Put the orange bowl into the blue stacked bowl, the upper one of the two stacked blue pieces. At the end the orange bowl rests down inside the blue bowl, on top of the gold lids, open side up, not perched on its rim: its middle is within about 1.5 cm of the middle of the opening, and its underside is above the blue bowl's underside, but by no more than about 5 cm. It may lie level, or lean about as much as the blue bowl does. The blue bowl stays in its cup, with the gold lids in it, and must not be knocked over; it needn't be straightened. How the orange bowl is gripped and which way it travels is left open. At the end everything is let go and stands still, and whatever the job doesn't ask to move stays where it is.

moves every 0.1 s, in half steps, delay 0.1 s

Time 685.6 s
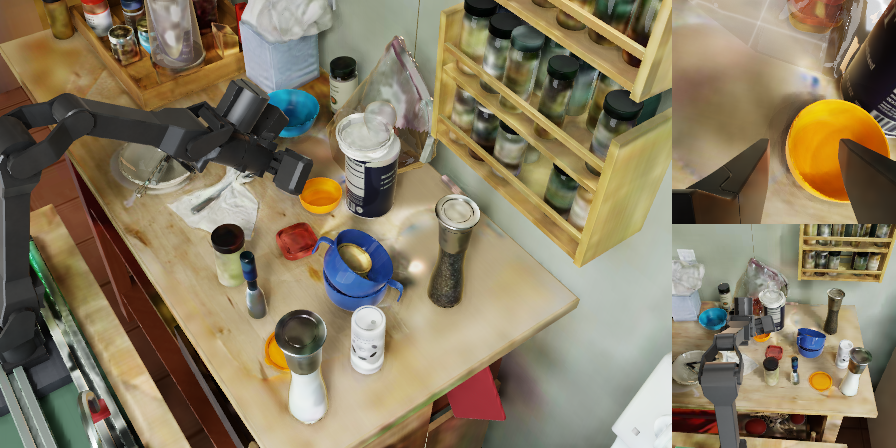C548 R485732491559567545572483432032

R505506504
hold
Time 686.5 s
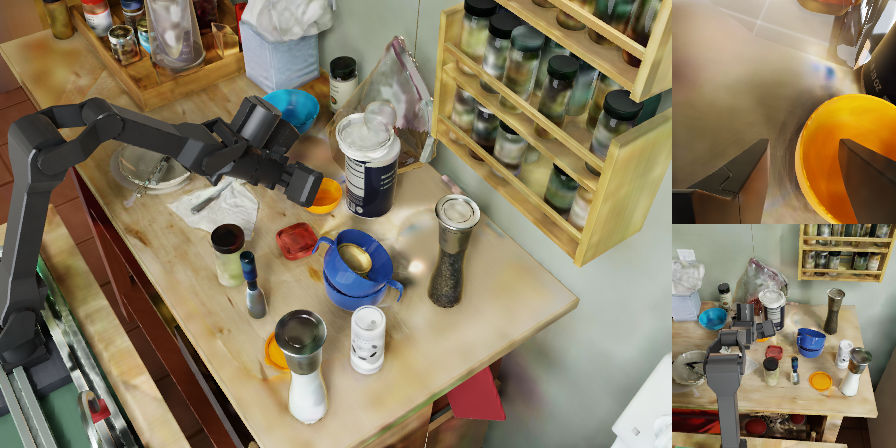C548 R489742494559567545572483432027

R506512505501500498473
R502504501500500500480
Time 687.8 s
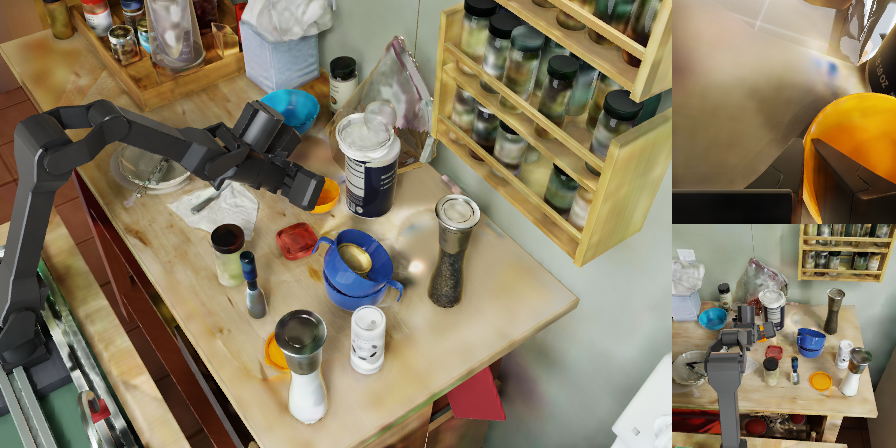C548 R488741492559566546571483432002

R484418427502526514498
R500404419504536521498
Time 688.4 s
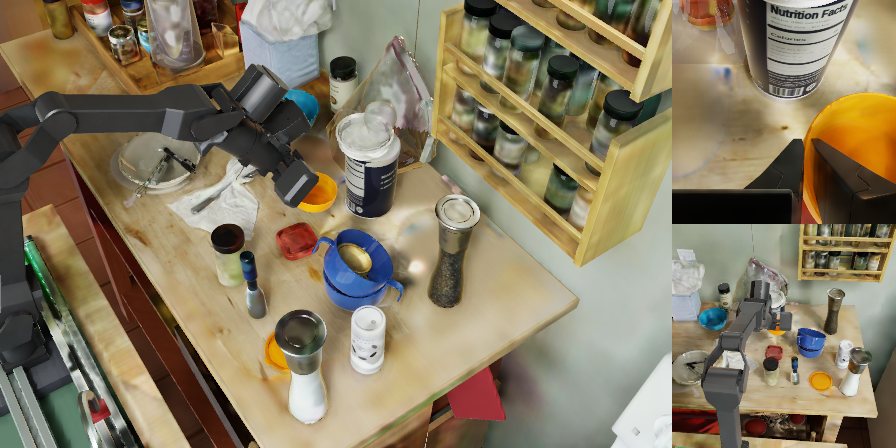C548 R494714469558577526543498410002

R591458421507538523498
R586494422507530521498
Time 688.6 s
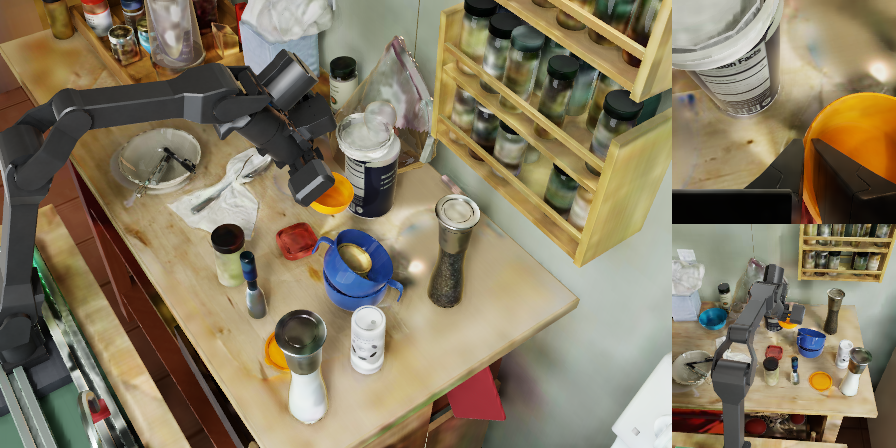C548 R503709461554581520530503405002

R574516424505524516498
R548526441504514511498
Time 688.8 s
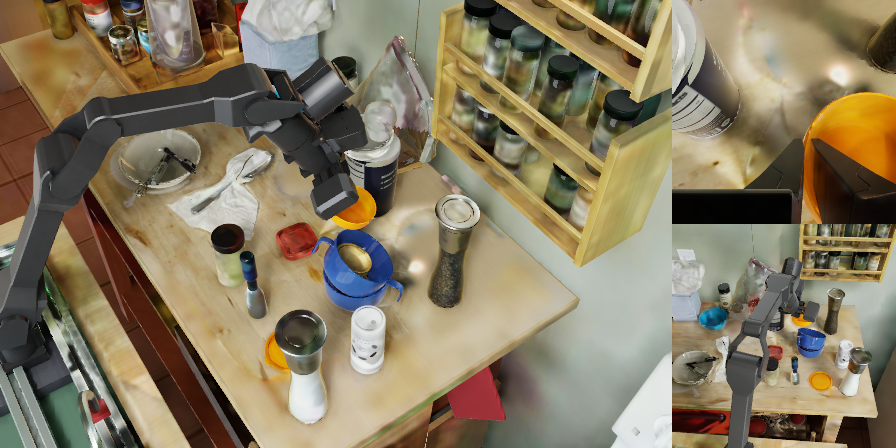C548 R511711453551585517521507402002

R529522456502508507498
R513512480
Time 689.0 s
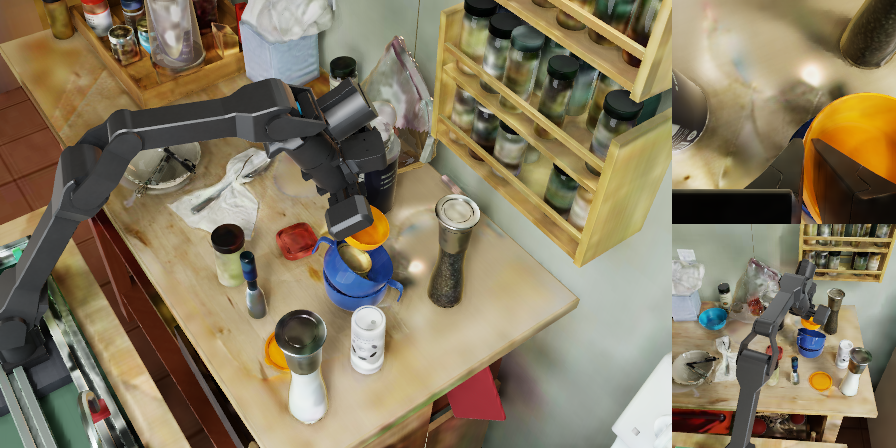C548 R514714448549586516517508402002

R506504495
hold
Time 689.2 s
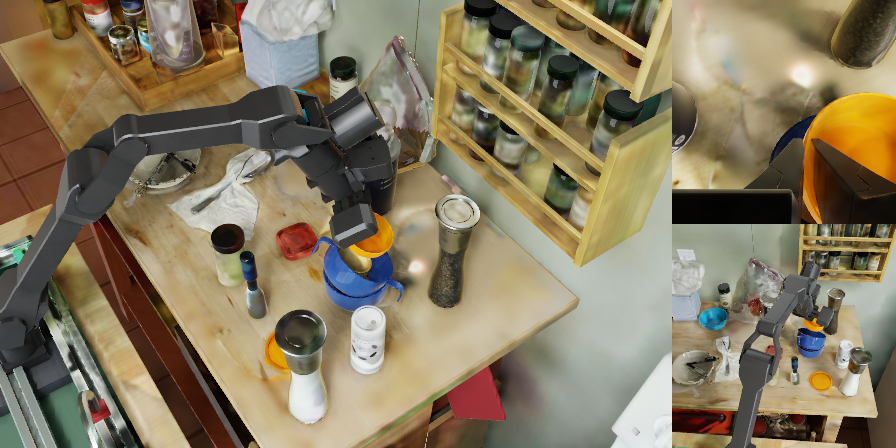C548 R514714447549586515517508402002

hold
hold
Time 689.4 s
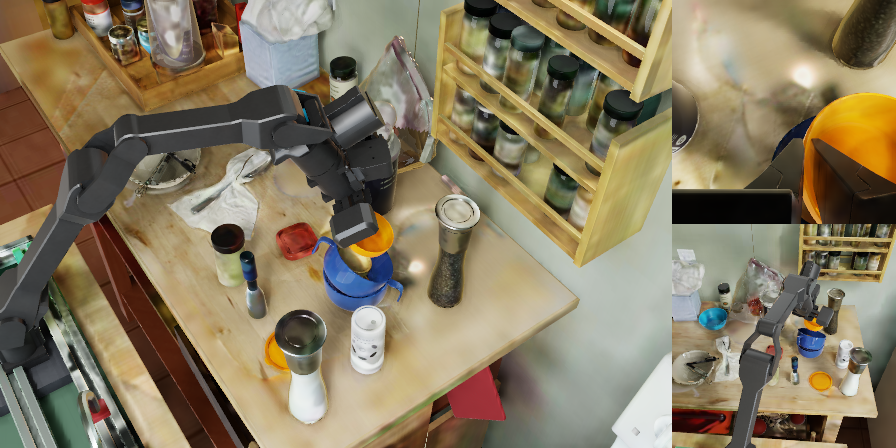C548 R515714448549586515517508402002

hold
R503522500
R507544498
R504558498
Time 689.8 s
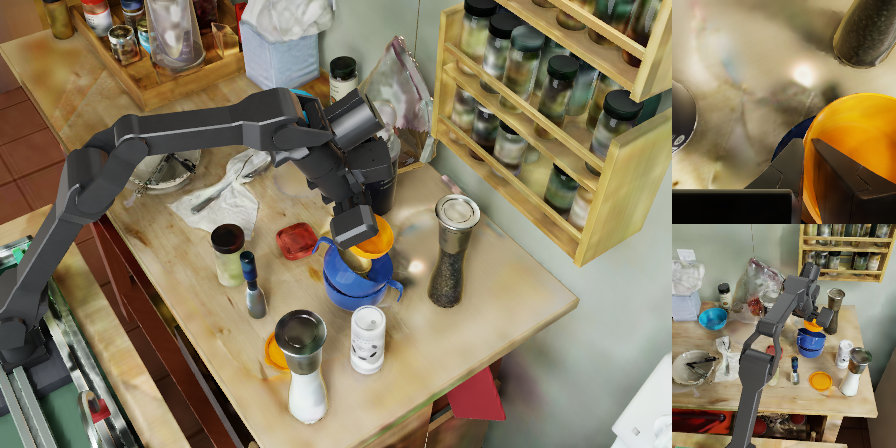C548 R515718448548586516517508402002

R498556499
R496542499
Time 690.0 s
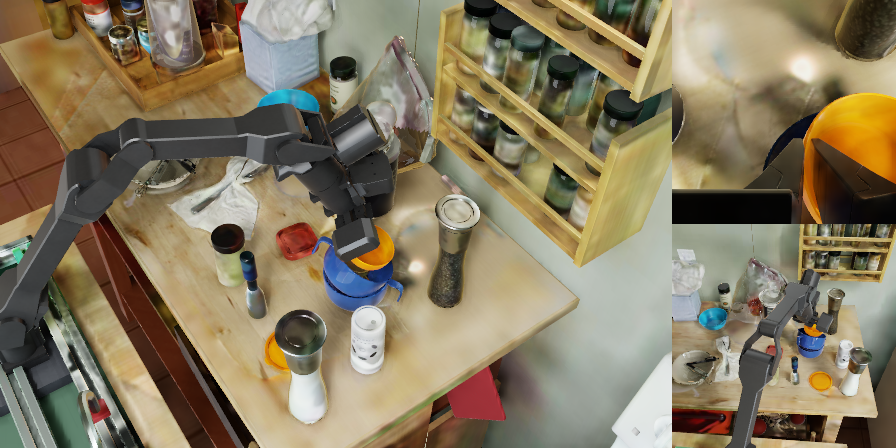C548 R515724447548586515517508402002

R497528500
R500514500
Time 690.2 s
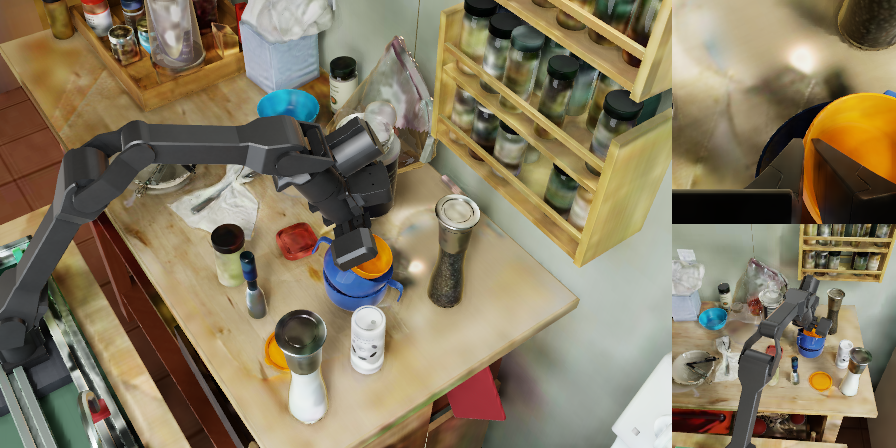C548 R515727447548586515517508402002

R500504500
hold
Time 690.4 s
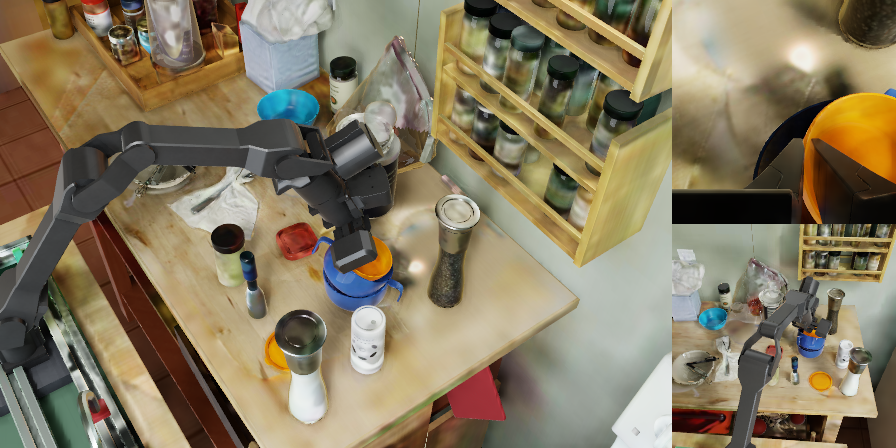C548 R515728447549586516517508402002

hold
R500498500501500498514
R498498499500500500510
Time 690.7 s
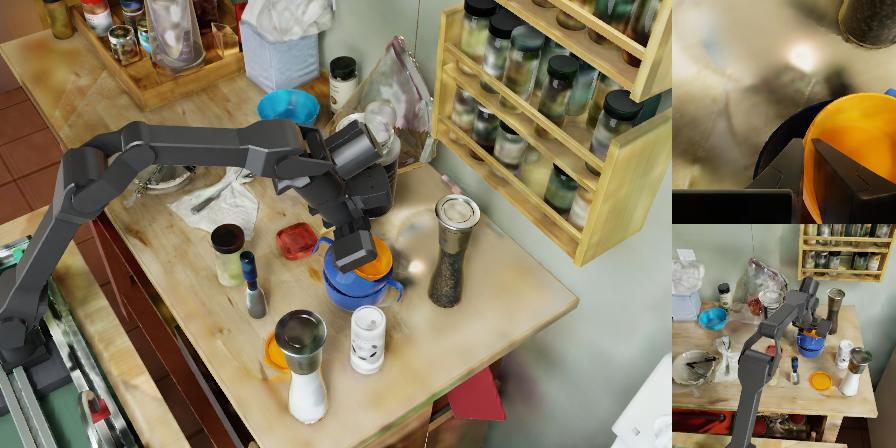C548 R515728447549586516517508402003

R496488499500500500509
R494476498500500500495
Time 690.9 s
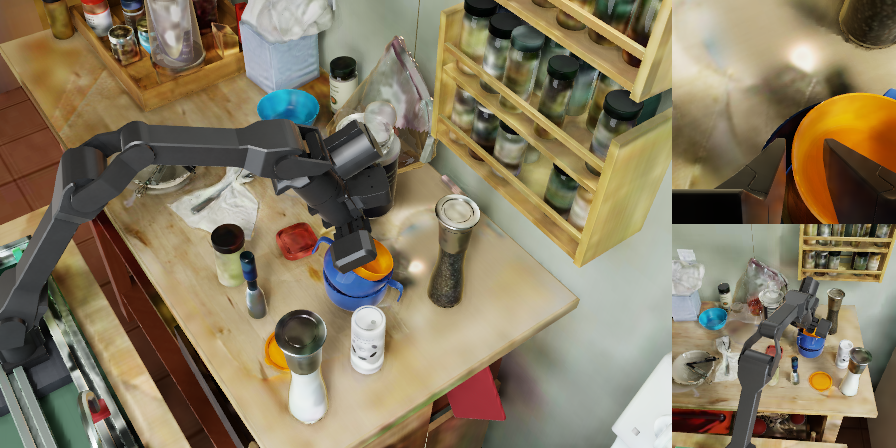C548 R514727447548586516517508402009

R486456495
R483438492
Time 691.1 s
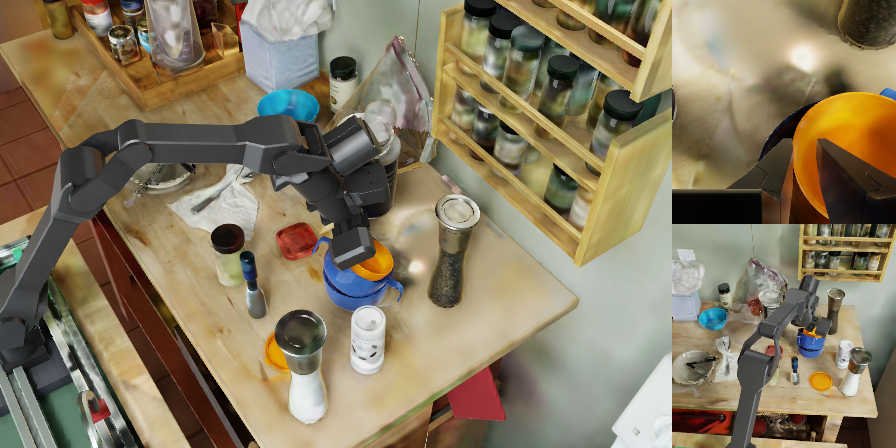C548 R513723447548586516517508402011

R482428491501500498538
R481424493501500498538
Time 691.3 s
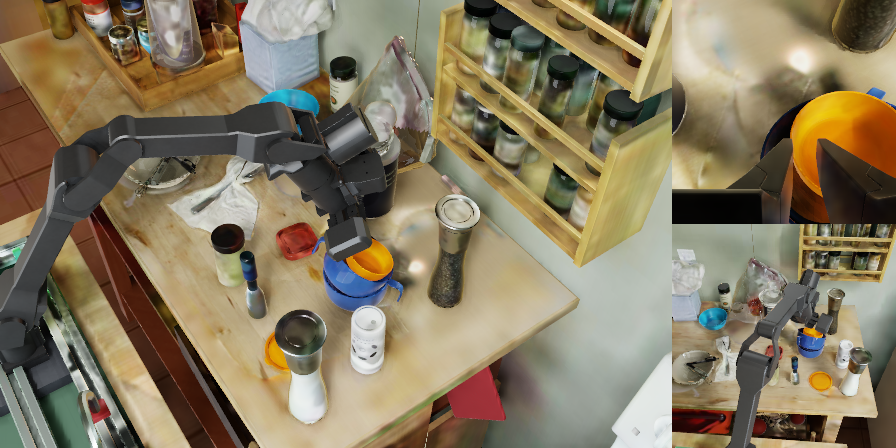C548 R512716446549586516517508402025

R484442495500500500525
R488460496
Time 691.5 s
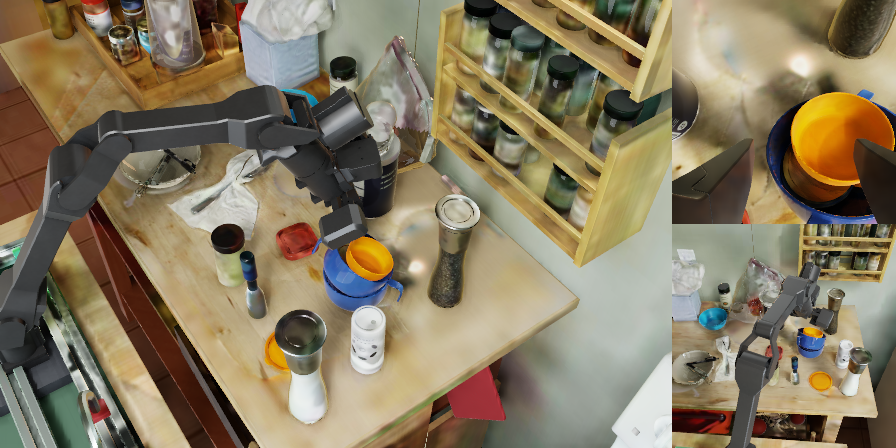C548 R510709445549586516517509402052

R494482498
R498494499
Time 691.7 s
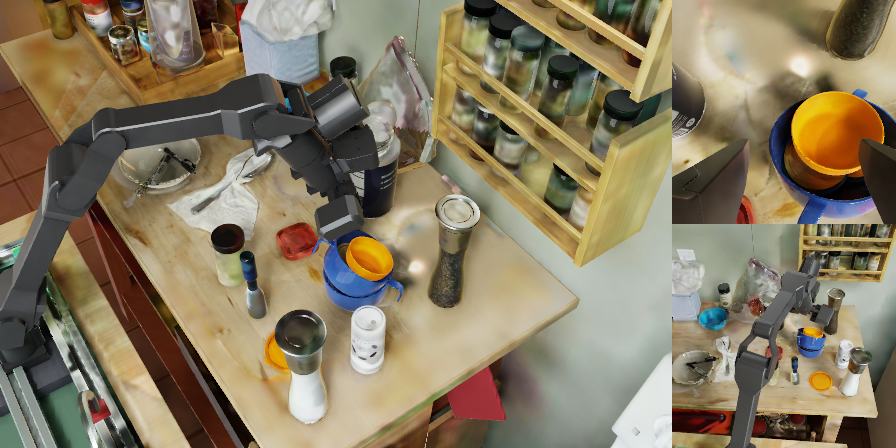C548 R509707445549586516517509402051

hold
hold
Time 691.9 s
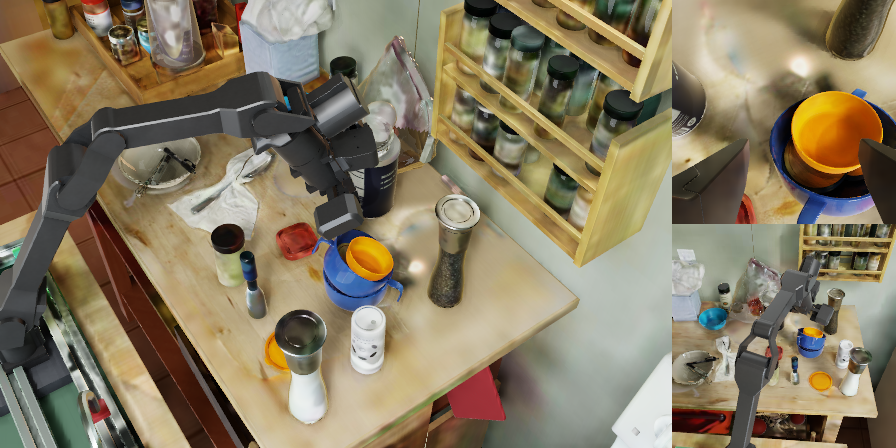C548 R509707445549586516517509402051

hold
hold
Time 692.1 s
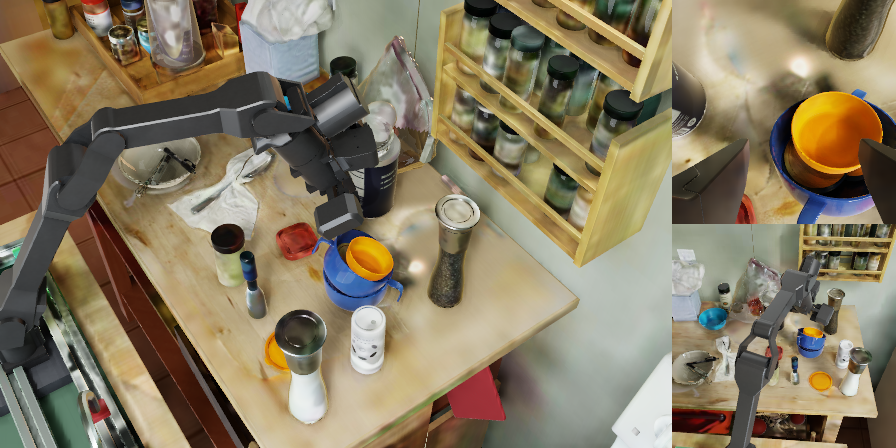C548 R509707445549586516517509402051

hold
hold
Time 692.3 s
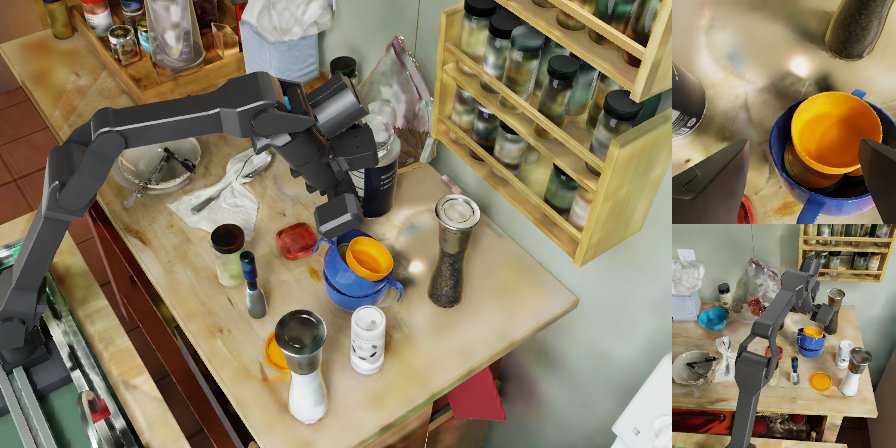C548 R509707445549586516517509402051

hold
hold
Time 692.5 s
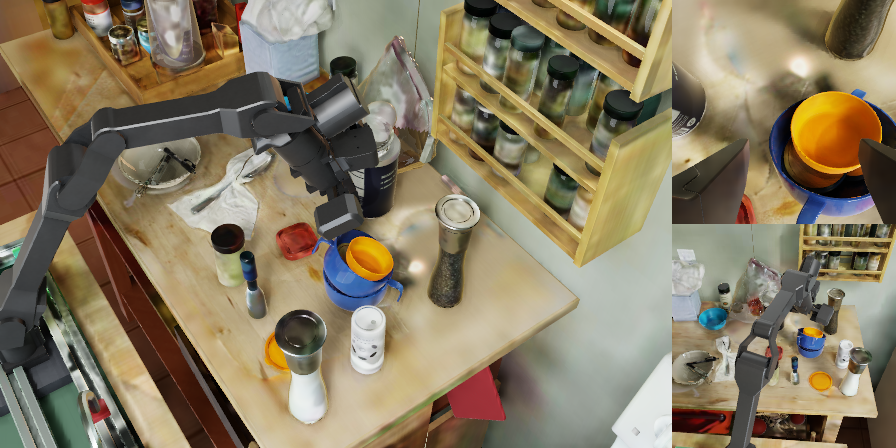C548 R509707445549586516517509402051

hold
hold
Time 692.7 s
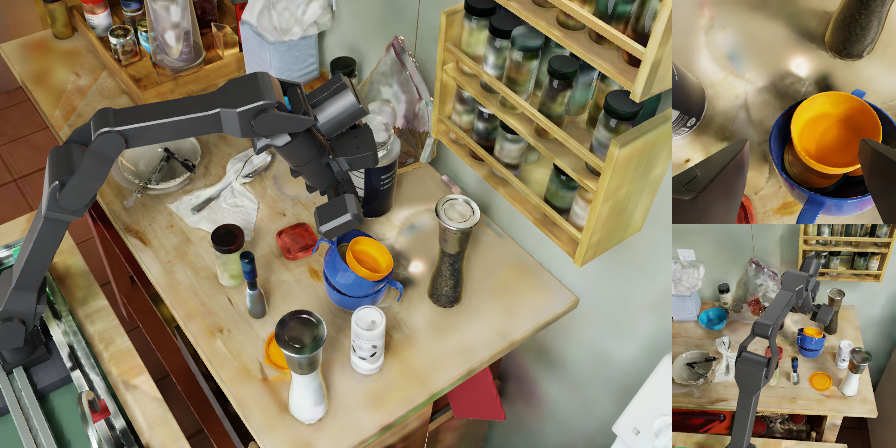C548 R509707445549586516517509402051

hold
hold
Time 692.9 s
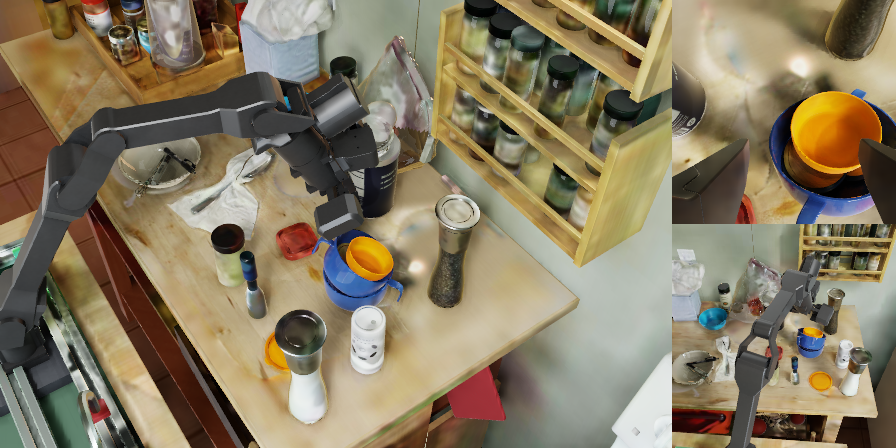C548 R509707445549586516517509402051

done
